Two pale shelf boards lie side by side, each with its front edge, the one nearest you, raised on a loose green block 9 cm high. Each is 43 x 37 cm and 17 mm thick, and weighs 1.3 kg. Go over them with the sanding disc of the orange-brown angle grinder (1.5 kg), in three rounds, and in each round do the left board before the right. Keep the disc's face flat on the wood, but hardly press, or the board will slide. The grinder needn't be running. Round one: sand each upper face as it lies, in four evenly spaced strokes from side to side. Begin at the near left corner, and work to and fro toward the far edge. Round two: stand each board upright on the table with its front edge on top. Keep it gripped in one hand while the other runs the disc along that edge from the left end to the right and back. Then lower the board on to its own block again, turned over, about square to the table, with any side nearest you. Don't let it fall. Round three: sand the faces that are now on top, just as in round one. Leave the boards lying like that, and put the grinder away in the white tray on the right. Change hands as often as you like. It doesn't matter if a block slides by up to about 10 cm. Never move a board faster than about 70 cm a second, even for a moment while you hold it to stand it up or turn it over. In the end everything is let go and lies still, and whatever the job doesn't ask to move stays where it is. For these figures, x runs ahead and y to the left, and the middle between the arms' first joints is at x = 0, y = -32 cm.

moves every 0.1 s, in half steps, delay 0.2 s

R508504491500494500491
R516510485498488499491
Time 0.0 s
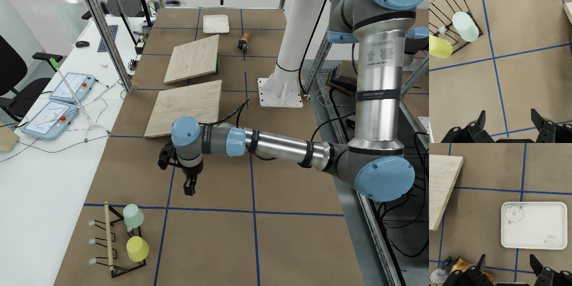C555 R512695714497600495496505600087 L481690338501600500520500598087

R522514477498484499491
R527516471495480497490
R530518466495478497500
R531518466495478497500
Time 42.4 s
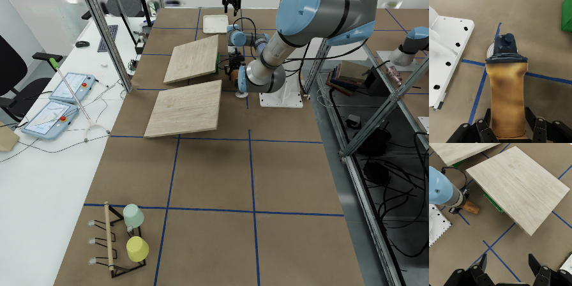C555 R525680636495598483433509573083 L534748553509594467402502479070

L501510498
L501508498
L501508498
L501508498
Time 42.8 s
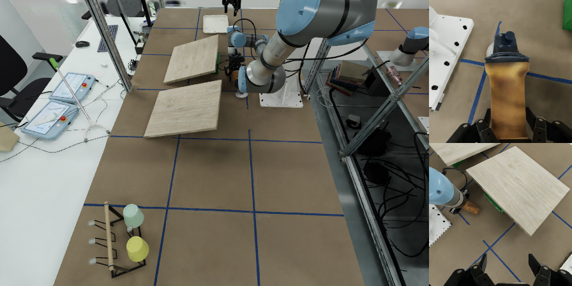C555 R525680636495598483433509573083 L534749553509594467402502479070

L499506498
L499504498
hold
hold
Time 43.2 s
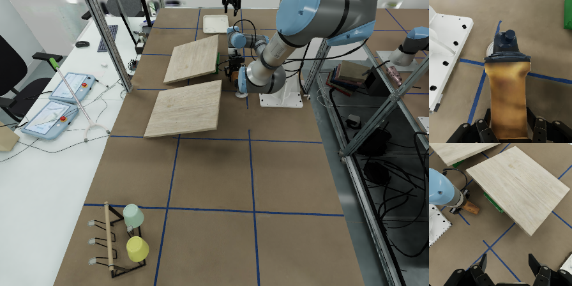C555 R525680636495598483433509573083 L534750552509594467402502479070

L500498500
L500496500500500500460
L500494500500500500460
L500492500500500500460
L501490502
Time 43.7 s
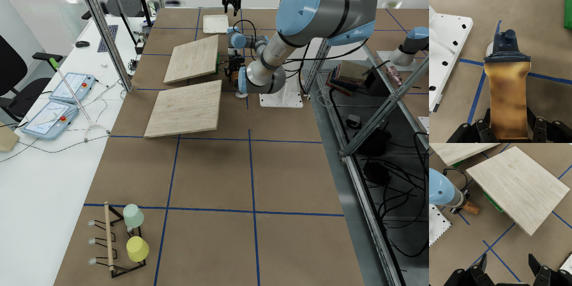C555 R525680636495598483433509573083 L534750552509594467402502479070

L498490501500500500460
L499490502500500500460
L499492502500500500460
L499492504
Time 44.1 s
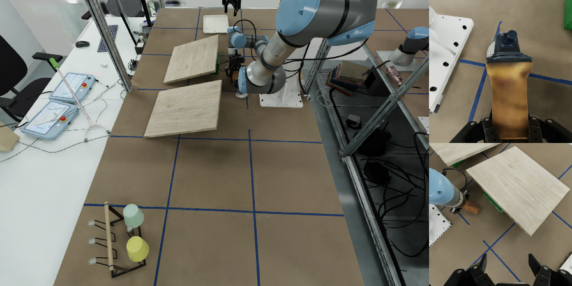C555 R525680636495598483433509573083 L535750552509594467402503479054

L499494504
L499494504
L499494504
L499494504
L497484505
L497476505
L499468502
L498464501
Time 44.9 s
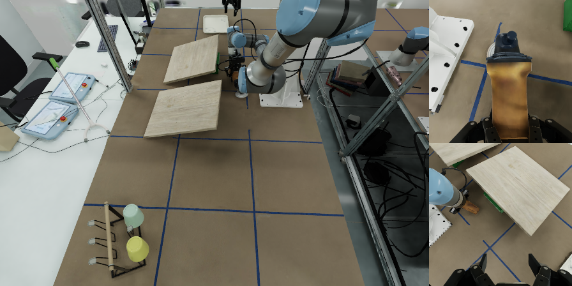C555 R525680636495598483433509573083 L535748552509594467402503479054

L498462501
L500460500
L500450500502504499490
L500440500502508499490
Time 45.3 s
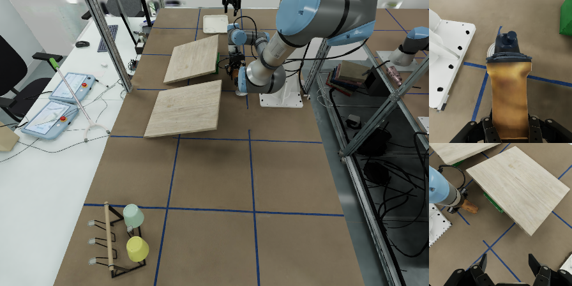C555 R525680636495598483433509573083 L535744552509594467402502479054

L496414487503516497490
L493392475505524496490
L485376442507530494490
L478370413507536494490
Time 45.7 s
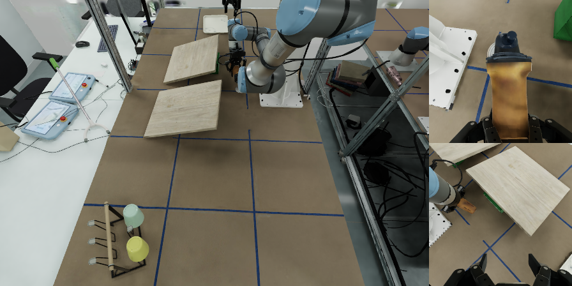C555 R525680636495598483433509573083 L535735553509594468401504484054

L472368387508538491490
L476400405505530494490
L475402395506530492490
L474402387506532492490
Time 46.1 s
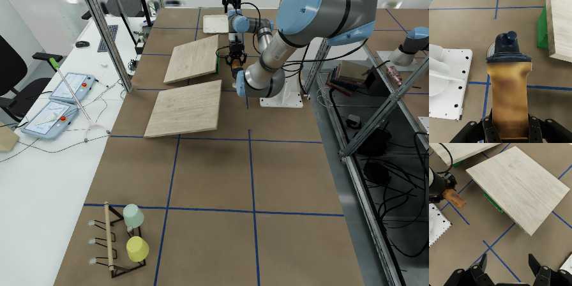C555 R525680636495598483433509573083 L532719543507595470400507499054

L471394375507534489490
L467384364508538491490
L475410390507530494490
L474408387505530494490
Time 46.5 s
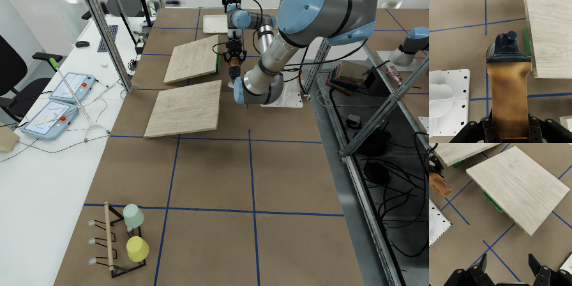C555 R525680636495598483433509573083 L529707530506596472401510512054

L472412379507536496490
L467410364508542498490
L471428377508540498490
L475448397508536498490
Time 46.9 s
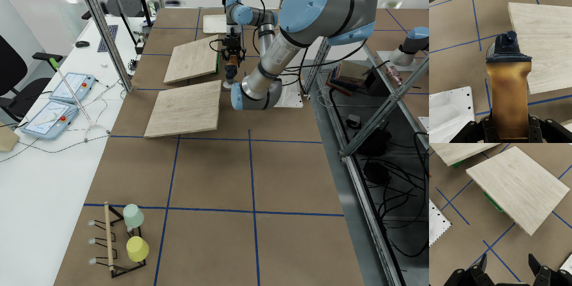C555 R525680636495598483433509573083 L526695517504597474404511526054

L482466418506530498490
L484478434505524496490
L487486441503522497490
L488490445503520497490
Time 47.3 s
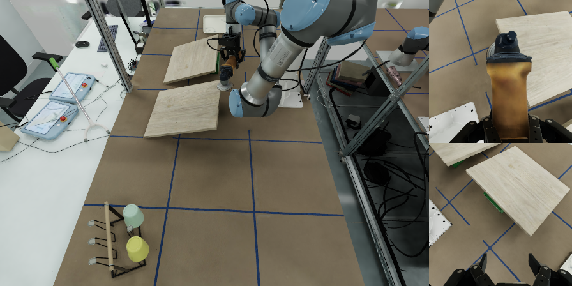C555 R525680636495598483433509573083 L523689505502597477409511541054

L488492453503518497490
L488496453503518497490
L488500453503520497490
L488502453503522497490
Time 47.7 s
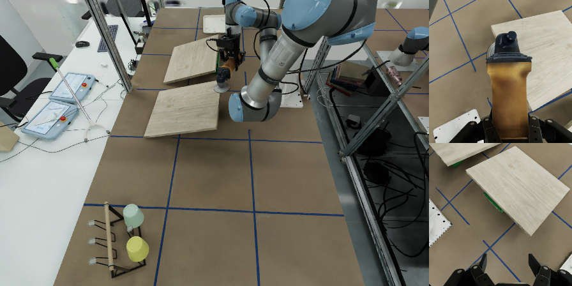C555 R525680636495598483433509573083 L522687499501598478413512548054

L488504452503522497490
L487504450505522496490
L489504455503520497490
L489504455505520496490
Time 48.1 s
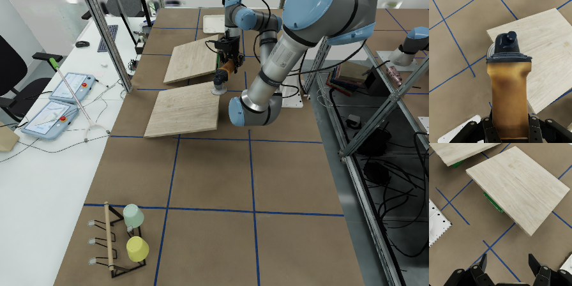C555 R525680636495598483433509573083 L520687494501598480418512556054

L488504453505520496490
L488504452505522496490
L487504450505524496490
L487504450505524496490
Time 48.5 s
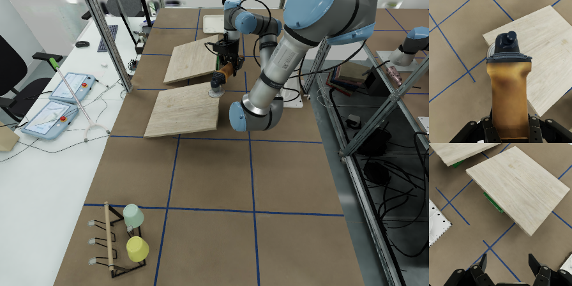C555 R525680636495598483433509573083 L519687489500598482423512563054

L489504455503520497490
L489504455503520497490
L489504455503520497490
L488504453503522497490
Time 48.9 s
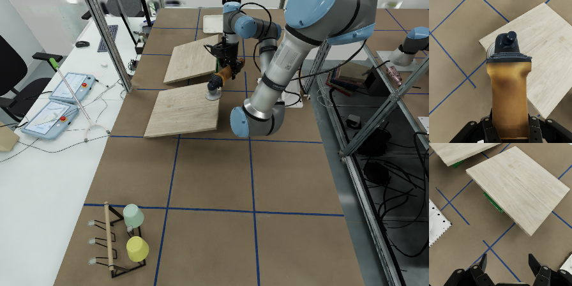C555 R525680636495598483433509573083 L518687483500599484430512570054

L487504450505522496490
L487504450505524496490
L489504455503520497490
L489504455503520497490
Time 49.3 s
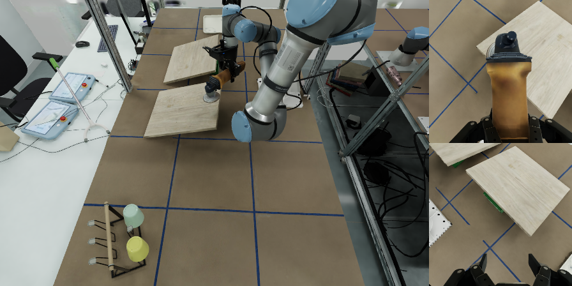C555 R525680636495598483433509573083 L516687478500599486437511577054

L489504455503520497490
L488504452505522496490
L487504450505524496490
L487504450505524496490
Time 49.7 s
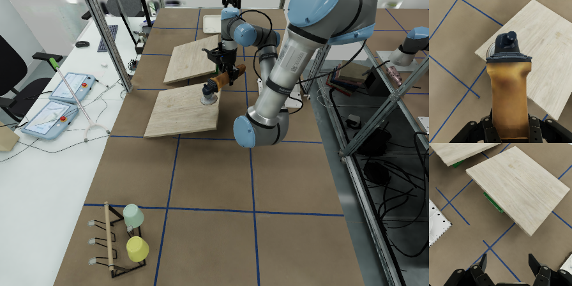C555 R525680636495598483433509573083 L515688473500599487444511582054

L489504455505520496490
L489504455503520497490
L489504455503520497490
L488504453505522496490
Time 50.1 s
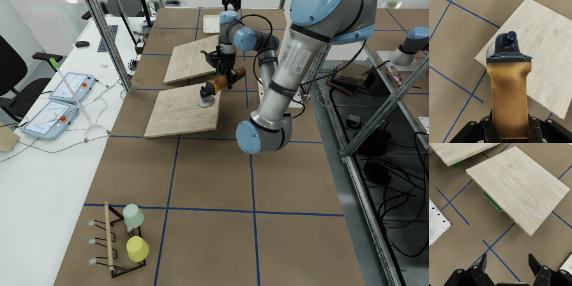C555 R525680636495598483433509573083 L514688468501599489452510587054

L489504451505524496490
L489502449505524496490
L491502455503520497490
L489502455503520497490
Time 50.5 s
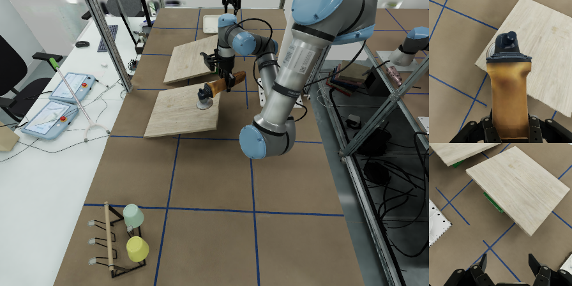C555 R525680636495598483433509573083 L513688462502600491461509592054

L488502453503520497490
L488504452505522496490
L487504450505522496490
L489504449505524496490
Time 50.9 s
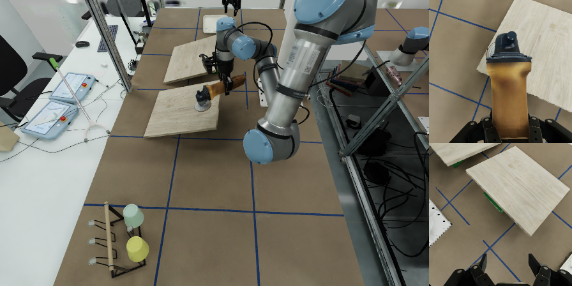C555 R525680636495598483433509573083 L511688457502600493469508595054

L491502455505520496490
L491502455505520496490
L489502455505522496490
L488502453505522496490
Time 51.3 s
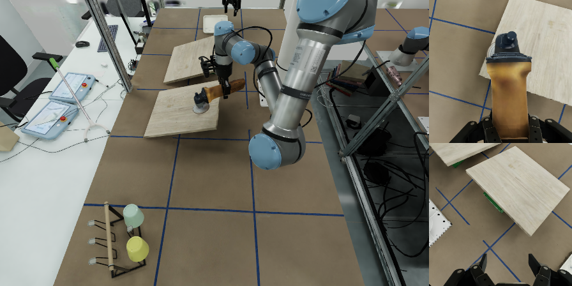C555 R525680636495598483433509573083 L510688452503600494478506597054

L488504453505522496490
L488504453503522497490
L491504455503520497490
L492504465501516498490
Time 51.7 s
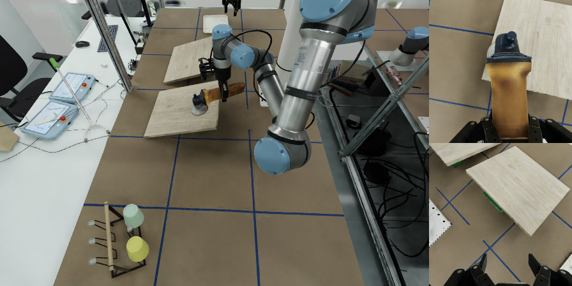C555 R525680636495598483433509573083 L509688447504600496487504599054

L492504467501514498490
L493504469501512498490
L493504471503512497490
L493504471503512497490
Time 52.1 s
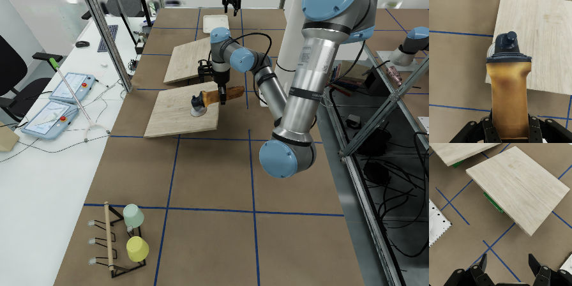C555 R525680636495598483433509573083 L508688443505600497494503600054

L494504473503512497490
L494504475501510498490
L494504475502510499490
L495504476502508499490
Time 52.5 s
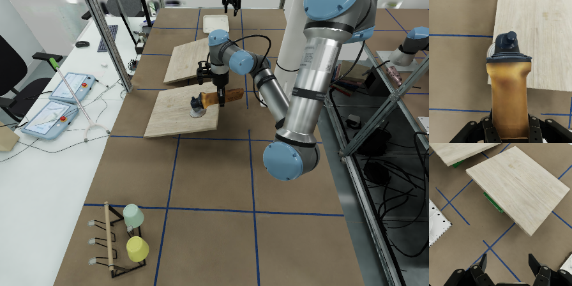C555 R525680636495598483433509573083 L507689440506600498500502600054

L496504478502508499490
L496504480502506499490
L497504482501506498490
L497502484
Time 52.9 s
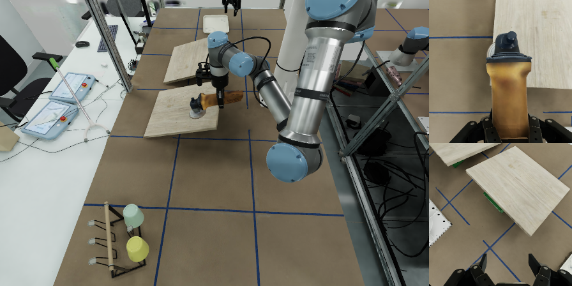C555 R525680636495598483433509573083 L507689438506600499503501600054

L498502486499504498490
L496502487500504500490
L498504486
L498504486500504500490
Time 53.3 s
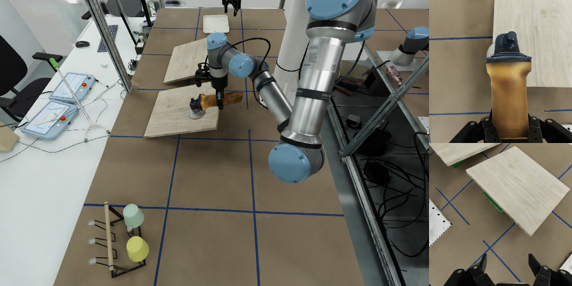C555 R525680636495598483433509573083 L506689436507600499506501600054

L496504487
L496504487502504499490
L497504489
L498502488501504498490
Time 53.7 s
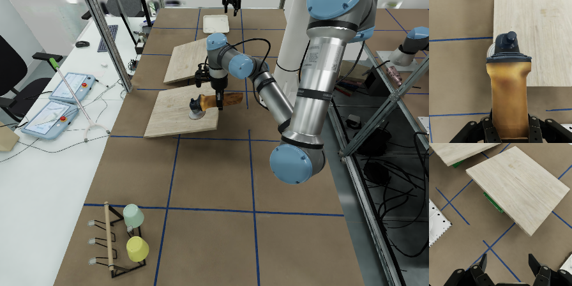C555 R525680636495598483433509573083 L506689435507600499507501600054

L498502488
L498502488499504498490
L498504488
L498504488
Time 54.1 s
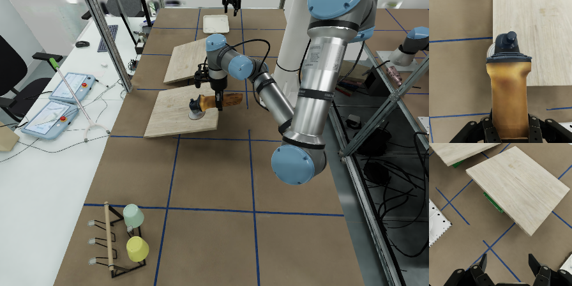C555 R525680636495598483433509573083 L506689434507600500509500600054

L499504490
L500504492
L500504494
L498502494
